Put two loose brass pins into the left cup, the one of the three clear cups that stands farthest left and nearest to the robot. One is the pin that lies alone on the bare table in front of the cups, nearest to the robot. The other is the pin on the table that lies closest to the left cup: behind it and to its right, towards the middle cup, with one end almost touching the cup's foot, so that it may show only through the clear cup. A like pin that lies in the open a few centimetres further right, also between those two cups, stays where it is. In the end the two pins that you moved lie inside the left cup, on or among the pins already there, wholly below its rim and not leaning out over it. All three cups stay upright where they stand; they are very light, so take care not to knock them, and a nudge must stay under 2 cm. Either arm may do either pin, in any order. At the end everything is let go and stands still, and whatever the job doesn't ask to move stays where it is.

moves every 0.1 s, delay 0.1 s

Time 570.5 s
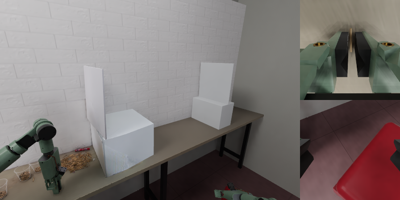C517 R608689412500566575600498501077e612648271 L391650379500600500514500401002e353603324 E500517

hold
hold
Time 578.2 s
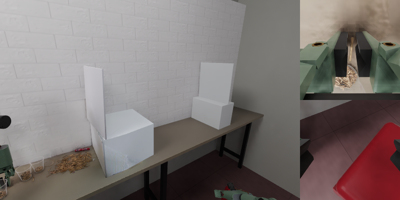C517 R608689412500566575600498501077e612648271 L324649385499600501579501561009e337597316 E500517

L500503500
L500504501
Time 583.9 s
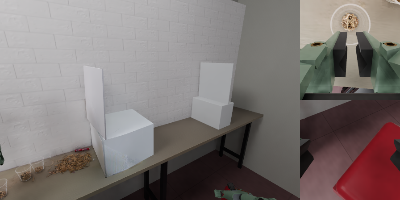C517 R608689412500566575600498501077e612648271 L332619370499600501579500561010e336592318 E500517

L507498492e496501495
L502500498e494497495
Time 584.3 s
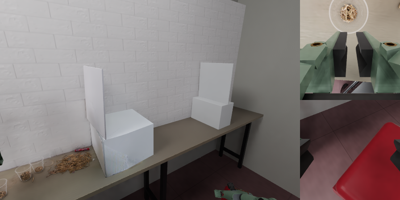C517 R608689412500566575600498501077e612648271 L335619368499600501579500561010e335592317 E500517

hold
hold
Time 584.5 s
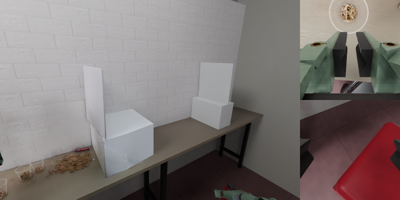C517 R608689412500566575600498501077e612648271 L335619368499600501579500561010e335592317 E500517

hold
hold
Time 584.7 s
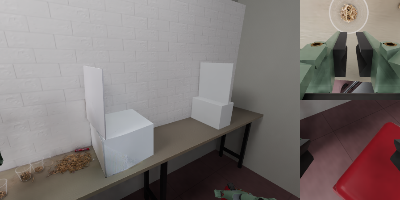C517 R608689412500566575600498501077e612648271 L335619368499600501579500561010e335592317 E500517

hold
hold
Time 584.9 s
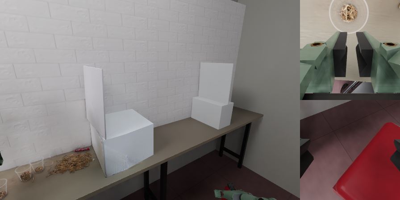C517 R608689412500566575600498501077e612648271 L335619368499600501579500561010e335592317 E500517

hold
hold
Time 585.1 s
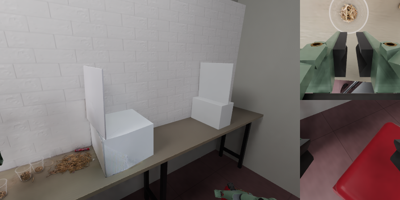C517 R608689412500566575600498501077e612648271 L335619368499600501579500561010e335592317 E500517

hold
hold
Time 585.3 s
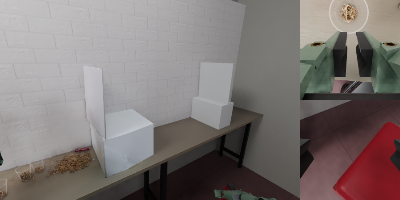C517 R608689412500566575600498501077e612648271 L335619368499600501579500561010e335592317 E500517

hold
hold
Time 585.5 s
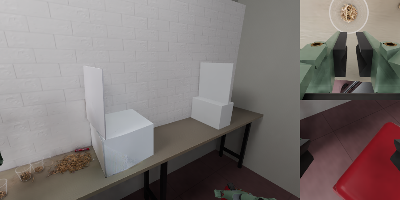C517 R608689412500566575600498501077e612648271 L335619368499600501579500561010e335592317 E500517

done
